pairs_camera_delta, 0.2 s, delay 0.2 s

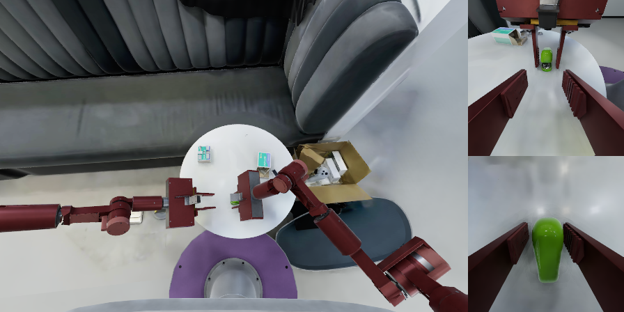R 5 178 797, -42 35 84, -5 -93 36, 42. L -85 168 749, 86 8 51, 12 93 -36, 41. Base. Head 0 69. Camera 824, 0 -36 -93

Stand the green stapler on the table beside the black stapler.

R: position x=-1 y=+1 z=+0 rotation rx=-0.1 ry=-0.2 rz=-0.3 grip=-42 | L: grip=-1 | base forward=+0 left=+0 turn_left=+0.0
